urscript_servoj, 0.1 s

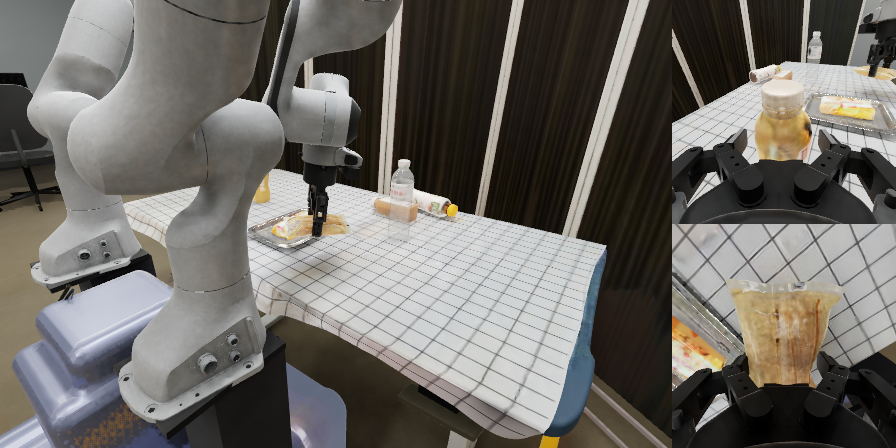R joints 77 -38 -80 -163 -51 137 40, 315 -172 92, -9 9 -99, -64 -77 -1, 76. L joints 2 30 28 -126 -82 92 110, 517 280 115, 32 -89 -33, -94 -34 0, 85. Camera -227 -675 411, 72 58 -39, 63 -78 0
servoj([1.3511, -0.6605, -1.3949, -2.8419, -0.8819, 2.3840, 0.6938]) # right
rq_move(27) # right
servoj([0.0297, 0.5240, 0.4810, -2.2012, -1.4292, 1.6131, 1.9239]) # left
rq_move(0) # left

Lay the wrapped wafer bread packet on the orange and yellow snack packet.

servoj([1.6163, -0.6246, -1.4945, -2.7270, -0.8277, 2.3681, 0.6028]) # right
servoj([0.0239, 0.5280, 0.4836, -2.2139, -1.4317, 1.6329, 1.9290]) # left
